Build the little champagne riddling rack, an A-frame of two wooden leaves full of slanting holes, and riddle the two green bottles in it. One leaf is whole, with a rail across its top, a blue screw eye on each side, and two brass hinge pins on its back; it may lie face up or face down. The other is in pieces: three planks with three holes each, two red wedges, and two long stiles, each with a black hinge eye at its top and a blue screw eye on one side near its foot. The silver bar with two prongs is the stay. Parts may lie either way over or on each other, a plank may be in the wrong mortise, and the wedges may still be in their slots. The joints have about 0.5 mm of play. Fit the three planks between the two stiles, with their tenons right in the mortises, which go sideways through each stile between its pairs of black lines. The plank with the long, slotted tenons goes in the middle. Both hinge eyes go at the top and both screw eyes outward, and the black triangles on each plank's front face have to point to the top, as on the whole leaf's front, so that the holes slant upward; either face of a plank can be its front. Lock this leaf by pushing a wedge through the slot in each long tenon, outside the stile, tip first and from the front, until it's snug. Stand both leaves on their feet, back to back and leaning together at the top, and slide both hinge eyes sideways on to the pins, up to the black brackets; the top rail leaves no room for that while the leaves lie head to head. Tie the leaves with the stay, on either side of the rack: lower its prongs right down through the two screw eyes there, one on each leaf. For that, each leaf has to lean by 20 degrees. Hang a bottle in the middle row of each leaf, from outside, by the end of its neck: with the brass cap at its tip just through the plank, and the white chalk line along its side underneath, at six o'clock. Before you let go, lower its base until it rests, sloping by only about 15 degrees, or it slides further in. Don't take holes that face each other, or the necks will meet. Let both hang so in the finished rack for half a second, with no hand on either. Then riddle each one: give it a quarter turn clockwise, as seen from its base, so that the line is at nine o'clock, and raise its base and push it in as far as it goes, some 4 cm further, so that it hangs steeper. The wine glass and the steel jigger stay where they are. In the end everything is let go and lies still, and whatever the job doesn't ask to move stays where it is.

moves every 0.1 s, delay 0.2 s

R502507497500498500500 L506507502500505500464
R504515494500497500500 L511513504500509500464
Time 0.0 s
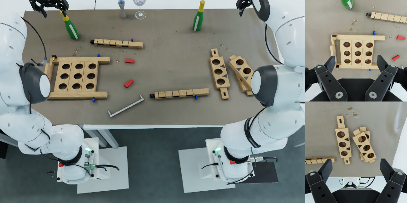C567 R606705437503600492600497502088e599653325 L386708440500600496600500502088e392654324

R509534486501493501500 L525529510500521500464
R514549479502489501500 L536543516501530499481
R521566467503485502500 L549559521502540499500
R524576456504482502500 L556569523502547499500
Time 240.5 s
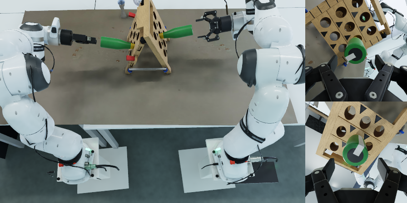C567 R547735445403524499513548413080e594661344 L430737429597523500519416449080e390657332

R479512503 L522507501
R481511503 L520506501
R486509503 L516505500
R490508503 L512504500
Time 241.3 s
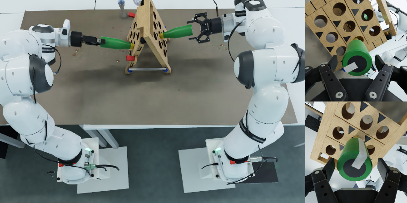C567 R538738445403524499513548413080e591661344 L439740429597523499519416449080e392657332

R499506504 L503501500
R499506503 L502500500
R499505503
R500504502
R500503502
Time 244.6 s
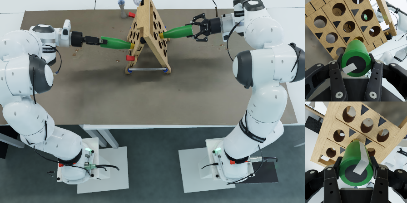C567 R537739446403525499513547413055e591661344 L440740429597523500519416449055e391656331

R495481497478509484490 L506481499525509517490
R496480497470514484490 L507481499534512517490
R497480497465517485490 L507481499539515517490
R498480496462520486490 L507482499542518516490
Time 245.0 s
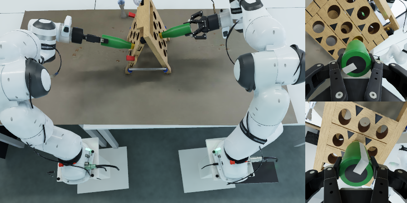C567 R535736446407538499511524403055e591659340 L442736429594535498524432430055e391655326

R499480497461522487490 L506482499543520515490
R498479497462523487490 L506482500543522515490
R497479498463524487490 L506482500542523515490
R495479498464526487490 L507482500541525515490
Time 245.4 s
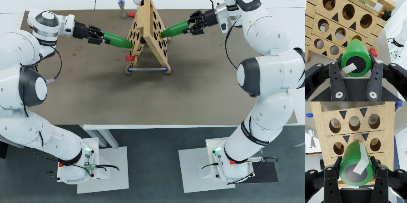C567 R533733446413550499490479403055e591657336 L444732429588548498513472405055e390653320

R493478499464527486490 L508481500541526515490
R492479499467527486490 L509483501538526514490
R492480499470526487490 L510485501536525514490
R490485500478521489490 L511489501528520512490
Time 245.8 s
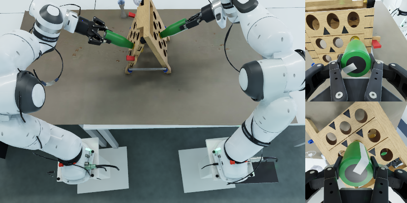C567 R530730446421561497461445426055e592656333 L447729429580560498487514402055e390653317

R490489500484517491490 L512493501522516510490
R489494500492511494490 L513498500514510507490
R488498501497507495490 L514502500509505505490
R489500501500503497490 L513504500505502504490
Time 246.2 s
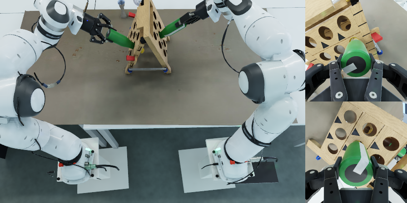C567 R526729445426567497443435450055e591655332 L451728429574567499467535412055e391652315

R489503501502502497490 L512506499503501503490
R491504502502501498490 L511506498
R492504502502501498490 L510507498
R493504502 L510508497501501500490
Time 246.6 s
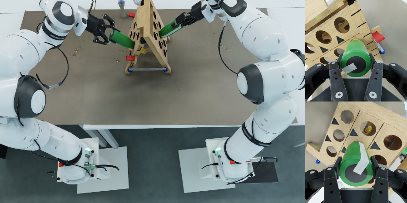C567 R522731445427569497441435452055e590656332 L454730429572569500465537414055e391652315

R492506502502501500490 L510509496
R492508502502501501490 L510510495500501498490
R492510502502501502490 L510512495499501497490
R492511502502501504490 L509512495499501496490
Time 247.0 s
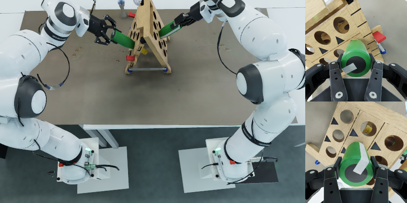C567 R522731445428569497441435452055e589656332 L455731430573569500464538415055e392652315

R493512502503500505490 L507512495499501496490
R494511502503500505490 L507511495498501496490
R494511502503500504490 L507511495498501496490
R493510502503499503490 L507510495498501498490
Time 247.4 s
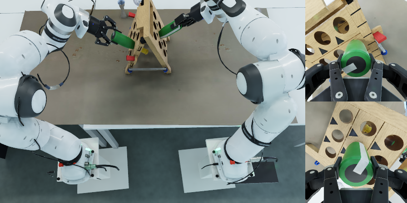C567 R522732445425566497442433453055e589656332 L455732429575566501466540415055e391653316

R493510502503499502490 L508510495
R492509502503499501490 L508509495
R492509502503499501490 L508509495
R492509502503499501490 L508509495
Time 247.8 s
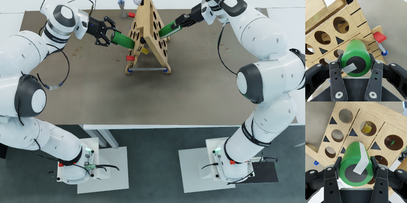C567 R522732445424565497443432453055e590656333 L455732429576565501467540415055e391653316

R492509502503499501490 L508509495
R492509502503499501490 L508509495
R492509502503499501490 L508509495
R493508502 L507508496
R495507502502499501490 L506507497
R496505501501499500490 L504505498499501500490
R498503500 L502503499
R500502500500500500490 L501502499500500500490
R501501500 L500501500
R501501500500500500525 L500501500500500500525
R501501500500500500525 L500501500500500500525
R501501500500500500525 L500501500500500500525
R501501500500500500520 L500501500500500500521
R501500501500500500507 L500500501500500500507
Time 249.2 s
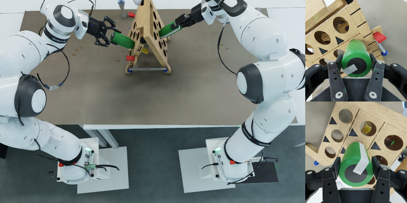C567 R522732445424565497443432454073e590656333 L455732429576565500466540415073e391653316

L500499502
L500499502
L500499502
L500499502
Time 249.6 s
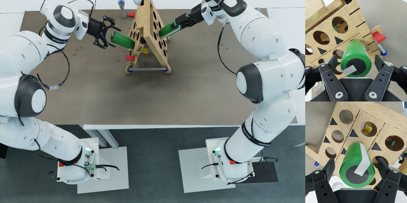C567 R523733445424565497443432454080e589656333 L455733429576565500466540415080e391653316

L500499502
L500499502
L500499502
L500499502
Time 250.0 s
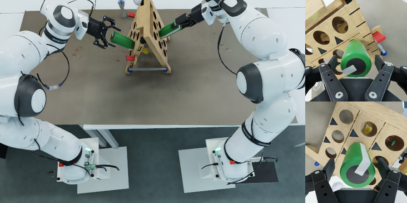C567 R522733445424565497443432454080e590656333 L455733429576565500466540415080e391653316

hold
R502498500 L498498501
R503497499 L496497501
R507494499 L491493500
R510492499 L486489499
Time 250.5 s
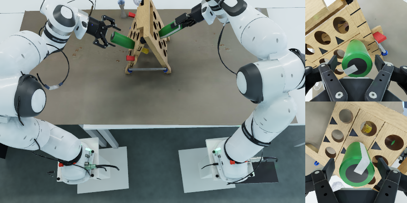C567 R523732445424565497443432454080e590656333 L455732430576565501467540415080e391653316

R517486499 L476481498
R523481498 L467475497
R532473497 L457462495
R538468496 L450452493
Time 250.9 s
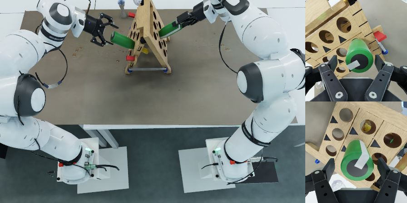C567 R525729446423564497444431454080e591656333 L451728431577564501467541415080e390653315

R543459495 L451445492
R545453495 L454442492
R542452495 L465452492499498502500
R537455496 L475462493498498502500
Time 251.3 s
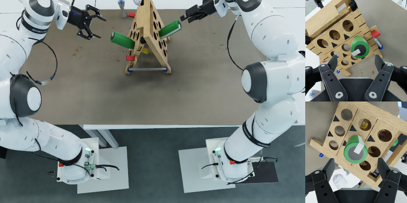C567 R536718447423564497445431453080e594655331 L437713431577563501466542416080e387652313

R528465496500500497500 L486479493498499503500
R520475497500500496500 L492491493497499503500
R512488497499500496500 L495498493497499503500
R508497496499500497500 L496500493497499502500
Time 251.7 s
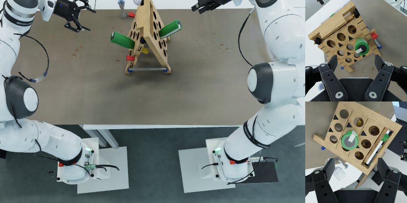C567 R545704447423563497445431453080e597654329 L431704431577563501466543416080e386652311

R506502496499500497500 L496501494498499502500
R506504497 L496501494498499502500
R506504497 L496500495
R506504497 L498499495
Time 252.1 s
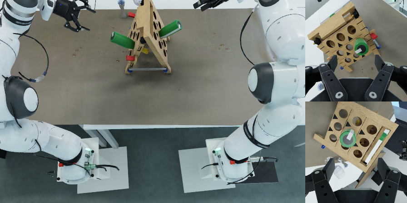C567 R545703447423564497445431453080e597654329 L431704430577564501466541416080e386652311

R505502497 L499498496
R503501497 L501498497
R500500498 L501499498
R498499498 L501500498
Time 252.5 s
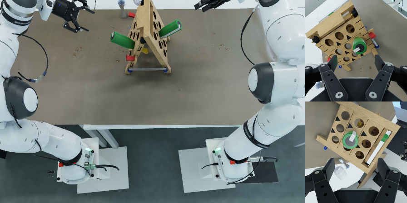C567 R547704446425566497443432454080e598654329 L430704430576565500466540415080e386652310

R498498498
R499498499
hold
hold
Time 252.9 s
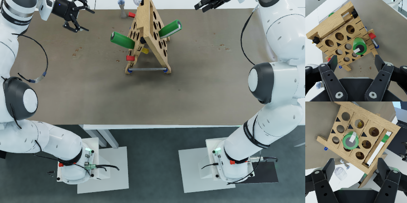C567 R547704446425566497443432453080e598654328 L430704429576565500466540415080e386652310

hold
hold
hold
hold
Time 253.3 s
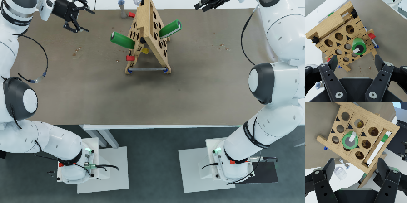C567 R547703446425566497443432453080e598654328 L430704429576565500466540415080e386652310

hold
hold
hold
hold
